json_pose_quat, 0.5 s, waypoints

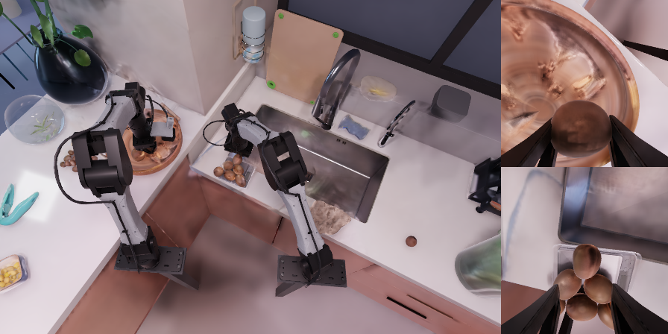R 432 17 111, 15 9 -98, -21 -97 -12, 48. L 367 316 224, 2 0 -100, -97 -25 -2, 46. Camera -141 -50 1094, 46 1 -89, 7 -100 2
{"right": {"position": [0.432, 0.017, 0.111], "rotation": [0.053, -0.990, 0.110, -0.069], "gripper": 0.048}, "left": {"position": [0.367, 0.316, 0.224], "rotation": [0.007, -0.792, 0.611, -0.009], "gripper": 0.046}}

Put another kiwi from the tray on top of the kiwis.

{"right": {"position": [0.364, -0.146, 0.129], "rotation": [0.038, -0.983, 0.168, -0.063], "gripper": 0.047}, "left": {"position": [0.385, 0.178, 0.250], "rotation": [0.008, -0.900, 0.437, -0.007], "gripper": 0.044}}
